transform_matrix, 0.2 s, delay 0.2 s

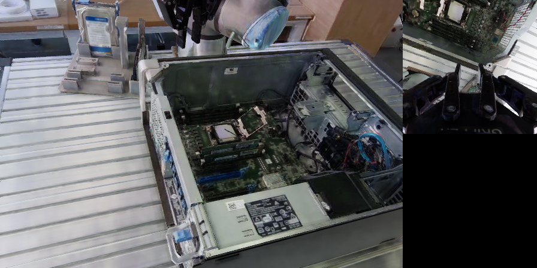R 248 -133 227, 0 -1 -100, 37 -93 1, 31. Camera 756 -303 520, -63 29 -72, 30 95 12
matrix: 0.929 0.371 0.002 0.248 0.371 -0.929 -0.006 -0.133 0.000 0.007 -1.000 0.227; gripper: 0.031

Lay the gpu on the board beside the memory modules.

matrix: 0.969 -0.247 -0.001 0.119 -0.247 -0.969 -0.005 -0.191 0.000 0.005 -1.000 0.210; gripper: 0.032
